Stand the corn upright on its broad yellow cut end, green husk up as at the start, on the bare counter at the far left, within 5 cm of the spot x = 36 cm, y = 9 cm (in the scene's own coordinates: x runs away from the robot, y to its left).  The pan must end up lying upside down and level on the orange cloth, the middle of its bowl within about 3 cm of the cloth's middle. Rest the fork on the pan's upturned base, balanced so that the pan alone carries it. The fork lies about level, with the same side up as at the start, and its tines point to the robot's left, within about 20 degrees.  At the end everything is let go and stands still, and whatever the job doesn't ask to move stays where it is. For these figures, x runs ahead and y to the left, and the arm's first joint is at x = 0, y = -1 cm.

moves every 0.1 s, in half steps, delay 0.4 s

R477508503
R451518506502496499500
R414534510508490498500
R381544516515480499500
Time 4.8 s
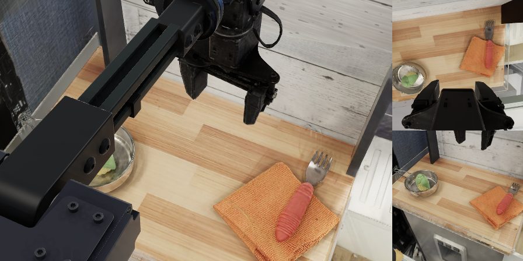C555 R511609336501600494415504552056

R370552516517476498495
R373554514518478495495
R397556508512482496500
R420554504507484496500
R455546501504490498500
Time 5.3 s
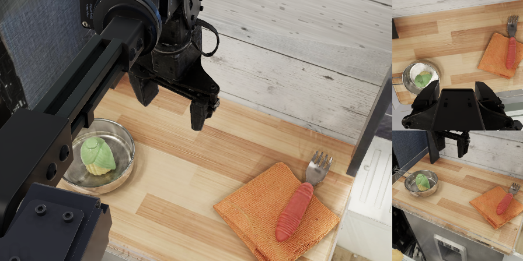C555 R490619340503600506412500548054

R477540499499492498500
R492524498
R494512497
R496506497
R499506498
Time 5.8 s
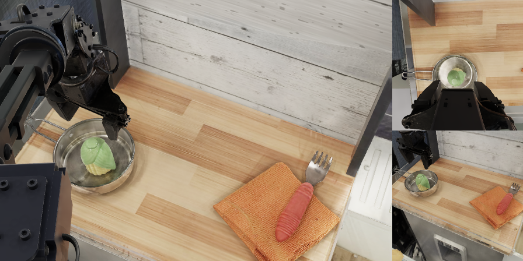C555 R476628342504599513410498543052

R499506498
R499506498
R497504499
hold
hold
hold
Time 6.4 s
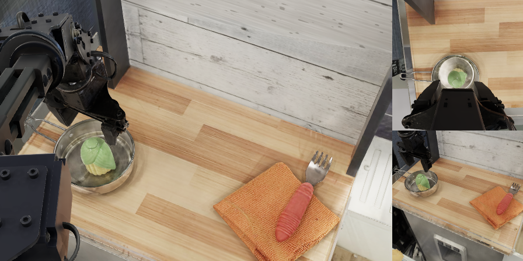C555 R476629341504599513409498542052

hold
R500520500
R501540502
R500552500
R499552498
R501540497
R501532497
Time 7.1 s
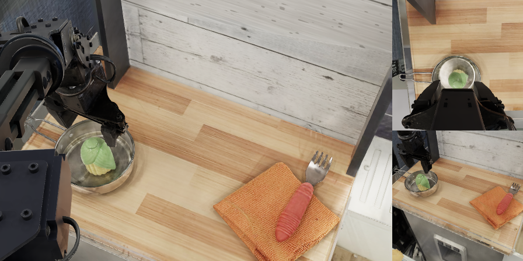C555 R475633342504599514409498541052

R500516500498500501471
R501506497498502501471
R500500500500502500484
R500500500500500500490
R500500500500500500491
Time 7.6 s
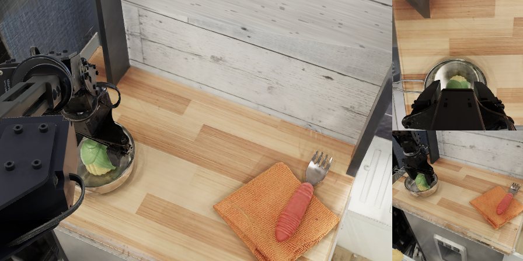C555 R475642342504599512409499541037

R500498500500502500491
hold
hold
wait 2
R500476500
R500450500
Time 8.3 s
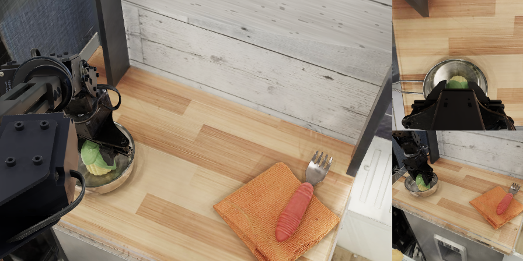C555 R475642342504599512409499541033

R509428513500498500490
R518412529505496502490
R548438560505492502490
R572468584503492501490
R576518577501498502490
R563564557496498502490
R535576531
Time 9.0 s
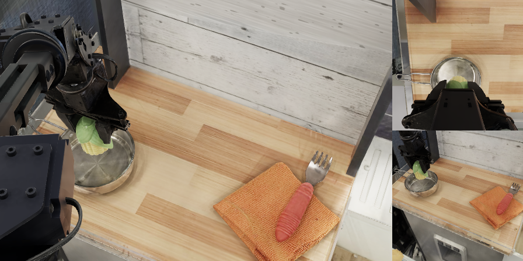C555 R478627346505599513406500534033

R516572517
R505552504
R503538501
R503518501
R502508499
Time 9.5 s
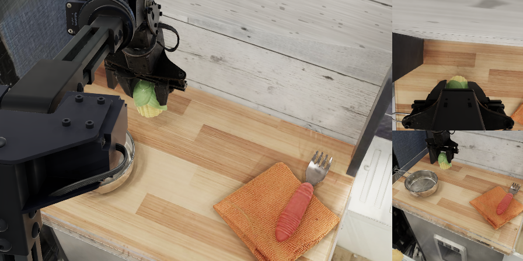C555 R490638359505599513405501532033

R503502501
hold
hold
hold
hold
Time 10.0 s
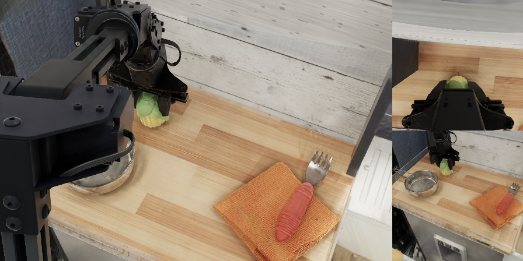C555 R490642359505599512405501532033

hold
hold
hold
R500500500500498500514
R500500500500498500514
R500500500500500500510
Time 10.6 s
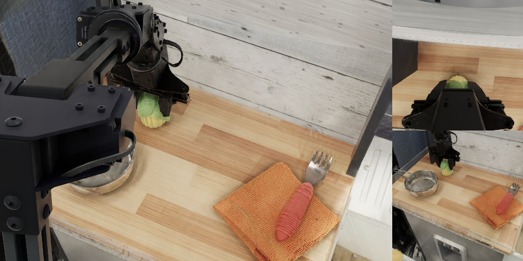C555 R490642360504599512405500532033

hold
hold
hold
hold
R500474500
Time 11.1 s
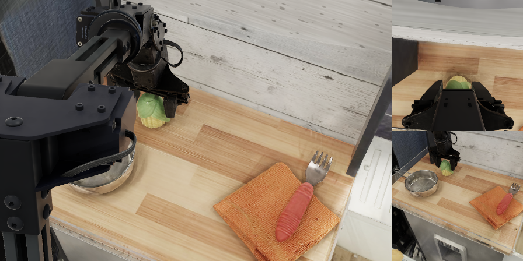C555 R490642360504599512405500531046

R500450500
R489434483
R478420476
R449446443495510503492
R429474415488524507492
R427508419483518507490
R441524437487512505494
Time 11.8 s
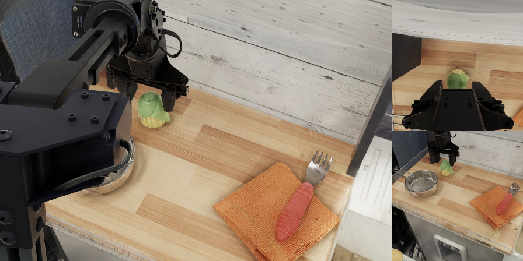C555 R490632357504599512405499532046

R468530465492508502500
R484528488
R492516498
R494506497
R495502498
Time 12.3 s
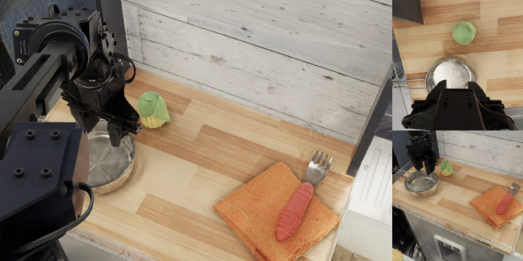C555 R477634341500600501412500548034

R495502498
R495502498
R495502498
R496500497
hold
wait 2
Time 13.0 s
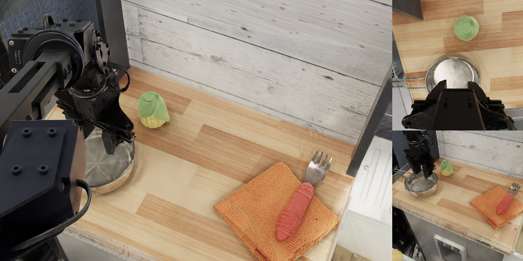C555 R476635341500600502412499548034

hold
R500518500
R500536500
R509540491
R519532485
R538516477
R555504471
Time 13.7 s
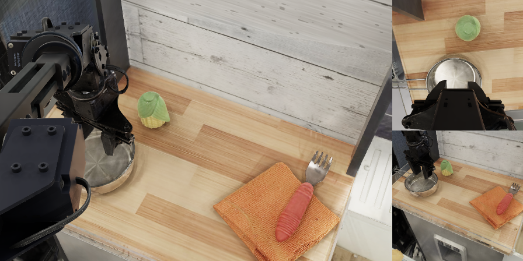C555 R476640341500600503412499548034

R568498466
R570496465
R570496465
R570496465
R556494472
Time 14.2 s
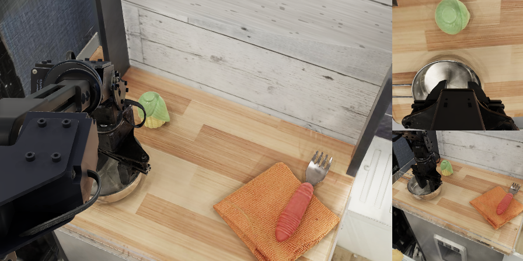C555 R485644334500600500411500546034

R541496480
R522496490
R510496497
R506498499
R504498500
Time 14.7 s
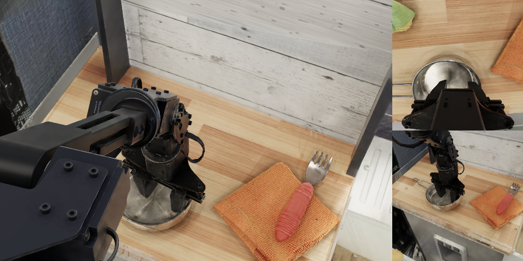C555 R497644328500600500412500547034

R504498498
R504498500
R503498501
hold
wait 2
R500476500
